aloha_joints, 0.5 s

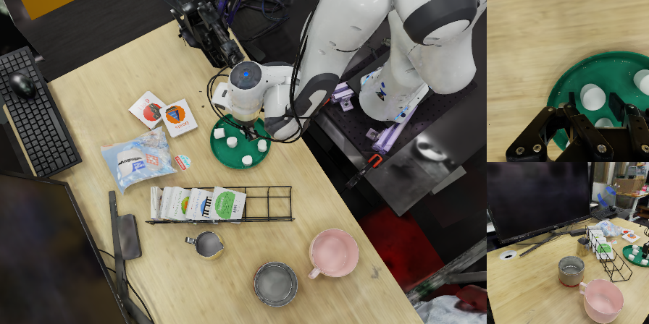R joints -12 14 -11 -149 12 162 -20, 393 -192 25, 0 -1 -100, 26 96 0, 51. Camera 653 136 1168, -16 -21 -96, -79 62 0
[-0.212, 0.242, -0.200, -2.593, 0.203, 2.833, -0.352, 0.58]

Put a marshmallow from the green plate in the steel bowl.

[-0.212, 0.230, -0.201, -2.604, 0.201, 2.832, -0.352, 0.59]
